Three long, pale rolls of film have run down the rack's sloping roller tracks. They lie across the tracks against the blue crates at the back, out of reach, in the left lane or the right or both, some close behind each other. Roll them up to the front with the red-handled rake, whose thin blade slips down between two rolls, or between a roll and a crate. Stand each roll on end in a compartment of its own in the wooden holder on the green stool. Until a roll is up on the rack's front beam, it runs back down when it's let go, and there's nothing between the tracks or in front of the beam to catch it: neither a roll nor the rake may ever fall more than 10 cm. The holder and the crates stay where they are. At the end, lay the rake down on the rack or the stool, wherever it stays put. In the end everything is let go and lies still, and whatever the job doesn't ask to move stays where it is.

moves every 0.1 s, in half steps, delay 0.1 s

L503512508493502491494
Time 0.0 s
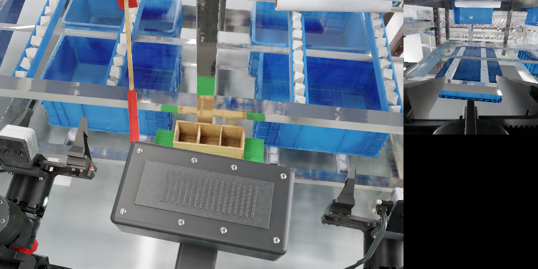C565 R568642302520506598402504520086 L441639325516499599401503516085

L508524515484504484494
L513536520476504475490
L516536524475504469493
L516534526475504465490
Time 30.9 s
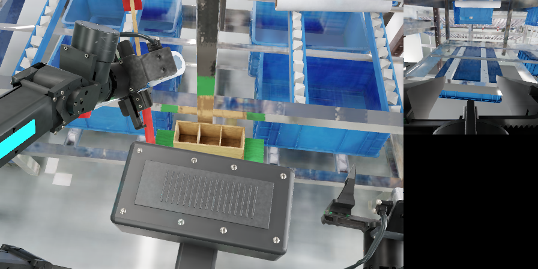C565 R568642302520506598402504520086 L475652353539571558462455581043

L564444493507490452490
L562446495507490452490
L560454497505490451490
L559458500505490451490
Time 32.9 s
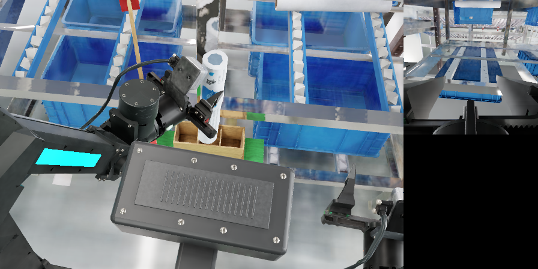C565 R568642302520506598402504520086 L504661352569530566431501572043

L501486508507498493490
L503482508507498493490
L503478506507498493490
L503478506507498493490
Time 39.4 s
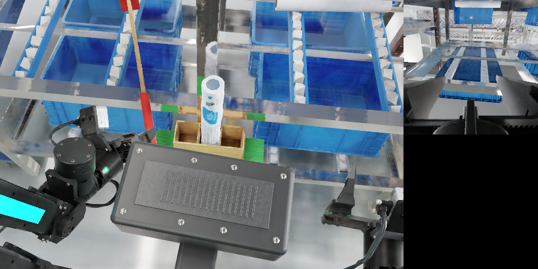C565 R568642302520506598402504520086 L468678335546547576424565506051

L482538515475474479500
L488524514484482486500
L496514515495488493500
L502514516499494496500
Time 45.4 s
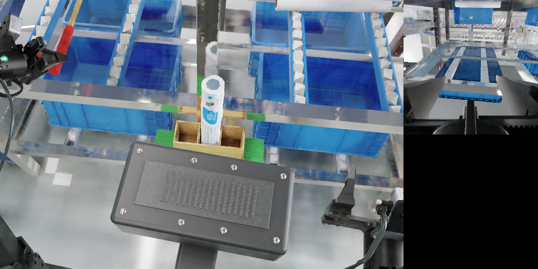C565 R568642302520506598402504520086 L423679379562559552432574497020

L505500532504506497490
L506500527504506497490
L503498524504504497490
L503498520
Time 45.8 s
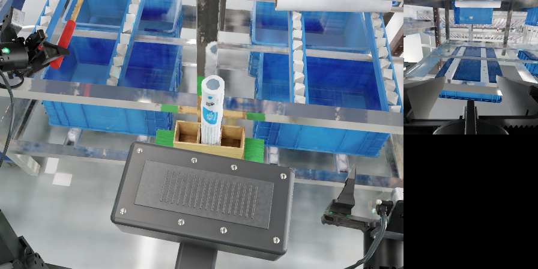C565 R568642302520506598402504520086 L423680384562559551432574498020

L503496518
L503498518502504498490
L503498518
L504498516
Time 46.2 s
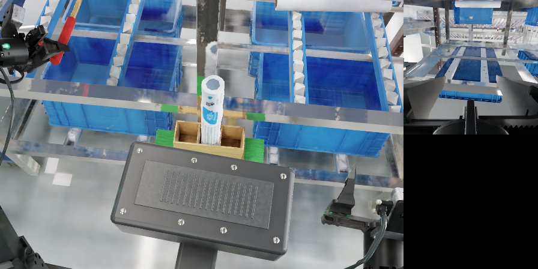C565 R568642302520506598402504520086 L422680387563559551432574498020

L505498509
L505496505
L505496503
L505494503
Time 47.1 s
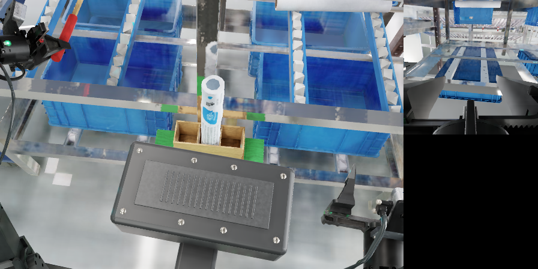C565 R568642302520506598402504520086 L423680388564558551433574499020

hold
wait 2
L501514508499502496490
L502524514499502494490
L501522508
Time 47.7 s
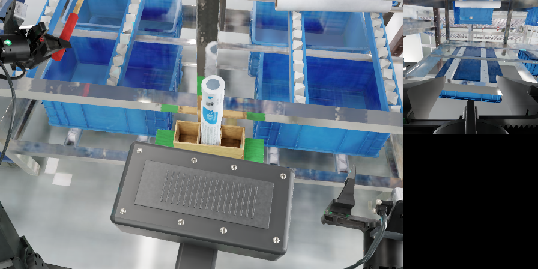C565 R568642302520506598402504520086 L423683390565557550434576500020

L500518502498500498490
L500514502
L500518500498500498490
L500518498
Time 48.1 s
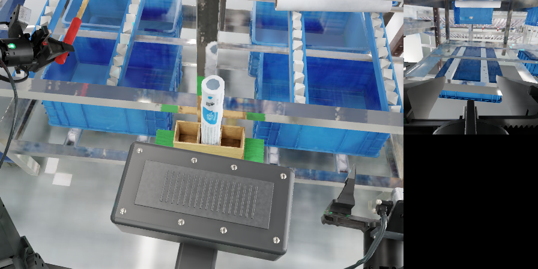C565 R568642302520506598402504520086 L423686390566556549435576500020

L497518494494500499490
L497518492492498501490
L498520488490498501490
L496520488490498501490
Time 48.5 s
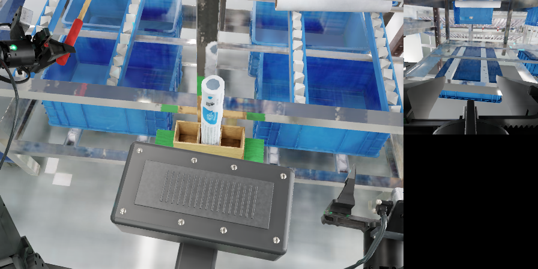C565 R568642302520506598402504520086 L423687390567556549435576501020

L496518488490498501490
L497514490490498501490
L495510495494498501490
L495506497
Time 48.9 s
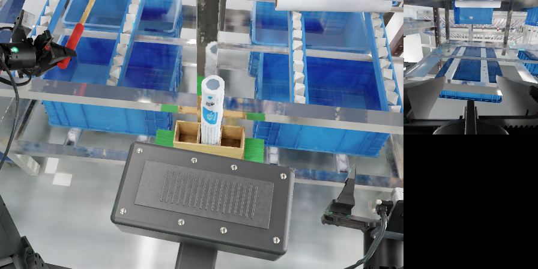C565 R568642302520506598402504520086 L424689389567558547436576498020

L495506497
L498504498
L498504498
hold
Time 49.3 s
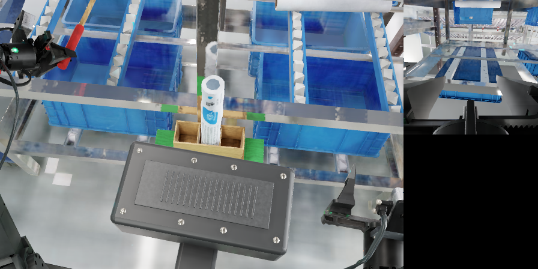C565 R568642302520506598402504520086 L424689389566558547435576497020

hold
hold
L497500480
L494496460498498498490
L486484443496498501490
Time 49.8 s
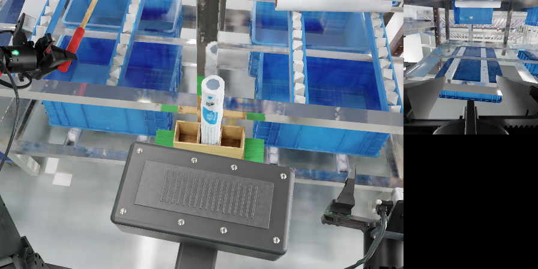C565 R568642302520506598402504520086 L423689384567559546436576496020

L480474434496500501490
L484478446496500501490
L486476443496502501490
L487474435494502501490
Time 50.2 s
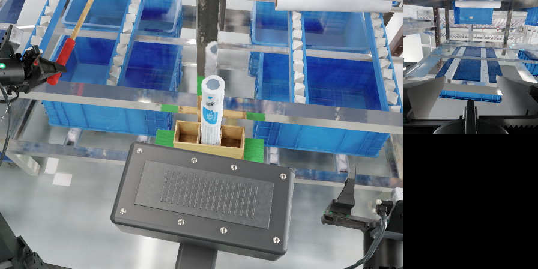C565 R568642302520506598402504520086 L420686375566560545435576494020

L489474441494504501490
L487480439
L486484431
L489486439
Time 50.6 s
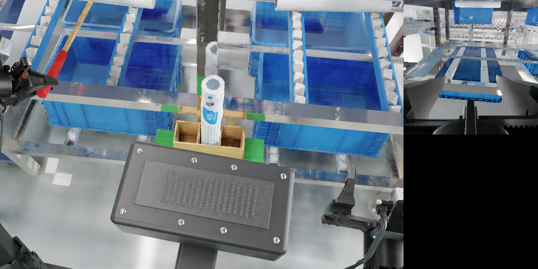C565 R568642302520506598402504520086 L417682361566561543435576493020

L489488437
L490488431
L493488436
L493488436
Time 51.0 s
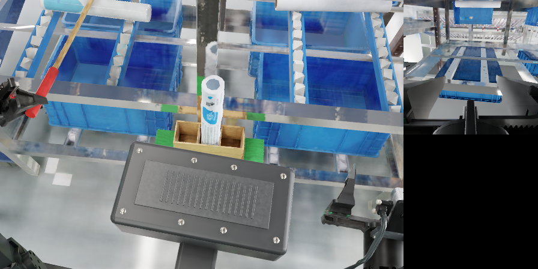C565 R568642302520506598402504520086 L415680349566561543435576493020

L492488430
L493488436
L493488436
L492486428498502500490
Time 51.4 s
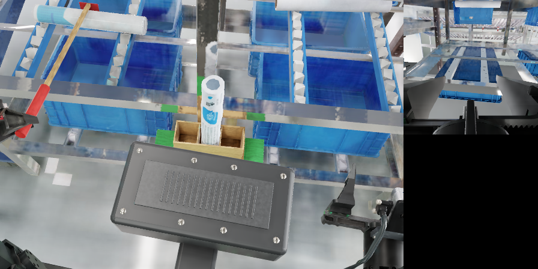C565 R568642302520506598402504520086 L413679339566561543435576493020

L493488436
L499488434
L502488427
L501488433500500498490
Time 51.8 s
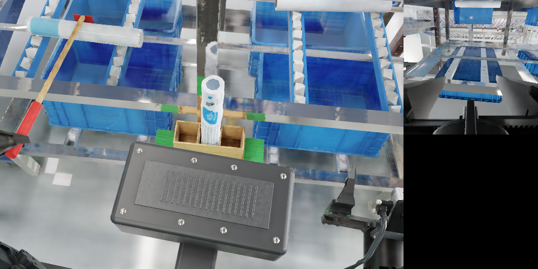C565 R568642302520506598402504520086 L412677327566561543435575492020

L504488433
L508488426500498500490
L509488436
L509488436
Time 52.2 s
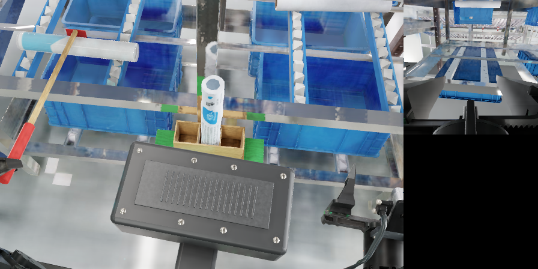C565 R568642302520506598402504520086 L411675314565561545435575491020

L510486428498500500490
L511486434
L511486438498500498490
L510486442
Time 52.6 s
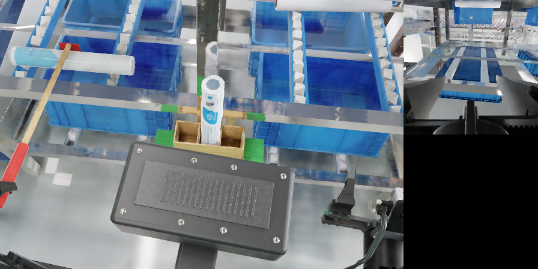C565 R568642302520506598402504520086 L412674303563562546434575489020

L510486446
L512486456
L512488472
L511490476
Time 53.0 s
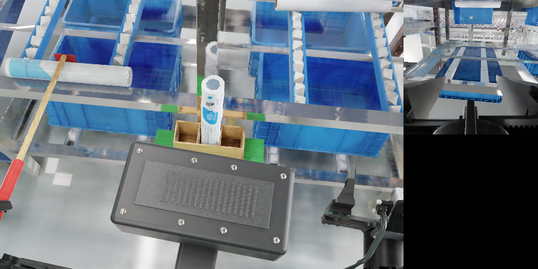C565 R568642302520506598402504520086 L412672295563562546434574489020

L508492475500500498490
L508492475
L507492479
L507492481
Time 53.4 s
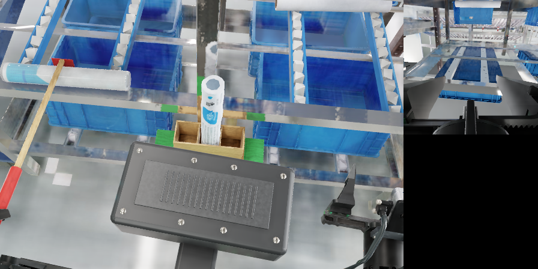C565 R568642302520506598402504520086 L412672292562563547434574489020

L507492481
L507492481
L508492485
L509492491
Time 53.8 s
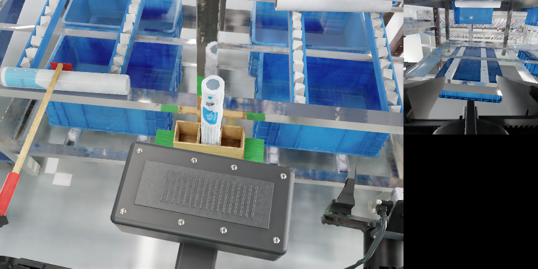C565 R568642302520506598402504520086 L411672289562563547434574489020

L509492495
L510492497
L510492497
L506494499
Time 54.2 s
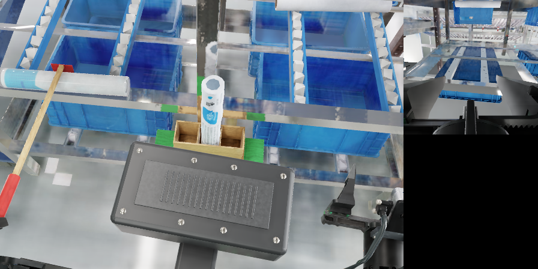C565 R568642302520506598402504520086 L412671289563562546434575489020

L504496499
hold
hold
hold
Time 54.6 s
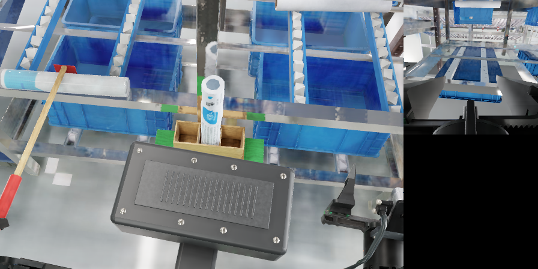C565 R568642302520506598402504520086 L413671289564562546435575489020

hold
R500500500500500500494 L502476512
R500500500500500500494 L501452522
L503438520504506499490
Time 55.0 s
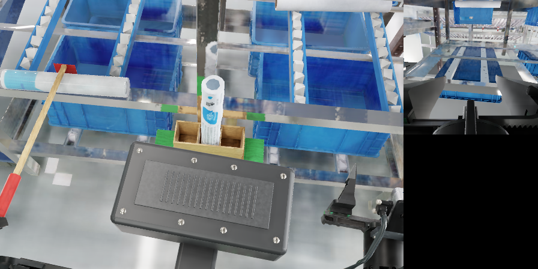C565 R568642302520506598402504520081 L412667290563563545433574490020

L504436514506512499490
L504458501508524501490
L505478491510532503490
L503500481509540507490
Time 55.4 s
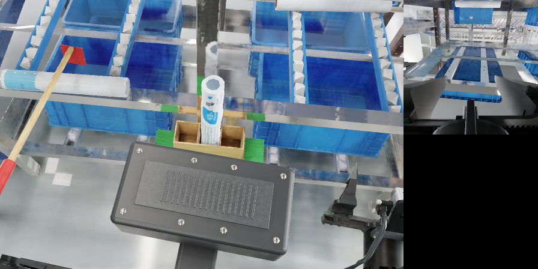C565 R568642302520506598402504520081 L413659291568562539432574502020

L501508478509542507490
L499512476507544507490
L499514476505544505490
L499514476501544504490
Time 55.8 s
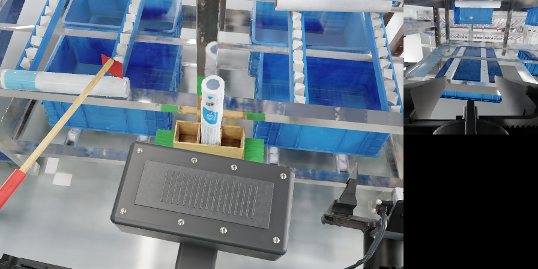C565 R568642302520506598402504520081 L413661287574563522433570523020

L501516476499544504490
L503516479495544505490
L506518483493544505490
L510520488490544503490
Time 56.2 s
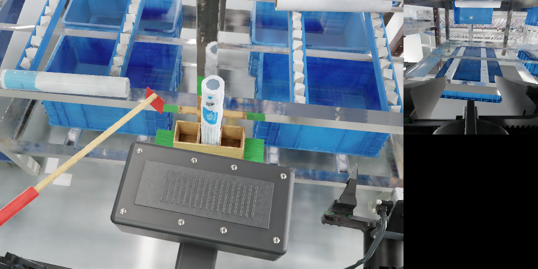C565 R568642302520506598402504520081 L414664283576565495442570541020

L517522493490542503490
L537526505492538501490
L551530515492532501490
L560528526494518499490
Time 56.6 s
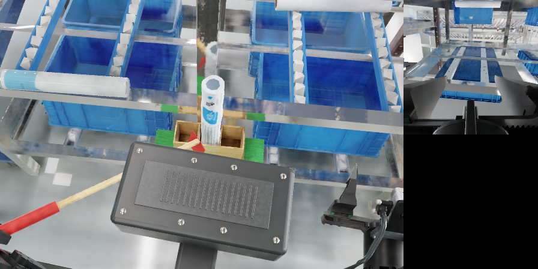C565 R568642302520506598402504520081 L422669284571565473454572552020

L565526533498506498490
L557520530
L557518532501494496490
L563518533503490493490
